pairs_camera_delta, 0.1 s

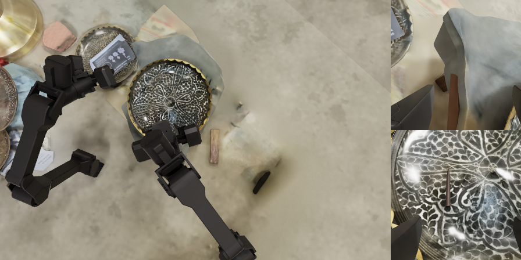R -92 0 797, -21 -53 82, 95 -29 6, 61. L -284 -178 839, 41 -50 76, 86 -7 -51, 52. Camera 1113, 0 -22 -98

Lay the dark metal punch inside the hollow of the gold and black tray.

R: position x=+4 y=+5 z=-8 rotation rx=+0.1 ry=-0.2 rz=+0.1 grip=-1 | L: position x=+0 y=+0 z=+0 rotation rx=+0.0 ry=+0.0 rz=+0.1 grip=+1
